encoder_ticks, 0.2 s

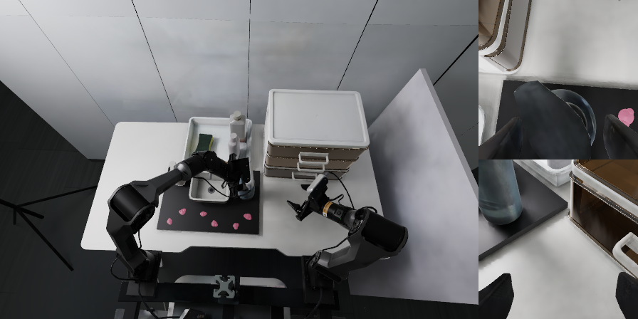R joints -27 94 -16 -89 -52 19, 256 -237 98, 54 63 -56, 76 -65 0, 81. L joints -37 108 -73 -39 42 72, 289 -42 144, 5 -57 -82, -100 -9 0, 63. Camera -86 -45 1047, 46 3 -89, 4 -100 -1
1737,3120,1864,1039,1453,2268,81,1624,3274,1213,1607,2521,2866,63

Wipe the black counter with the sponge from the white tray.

1737,3120,1864,1039,1453,2268,82,1645,3243,1209,1623,2570,2859,64
